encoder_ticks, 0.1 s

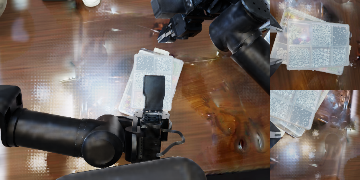R joints -35 -32 39 -87 14 26 82, 488 -137 87, -4 51 -86, 100 9 0, 0. L joints -58 20 -101 -121 118 -3 89, 274 -66 83, 40 -9 -91, -21 -98 1, 49. Camera 145 -23 867, 26 -1 -97, -14 -99 -2
1645,1689,2494,1058,2212,2340,2978,0,1390,2278,897,670,3388,2015,3059,49

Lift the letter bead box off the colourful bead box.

1654,1692,2496,1071,2212,2329,2967,0,1397,2277,887,685,3378,2014,3049,48
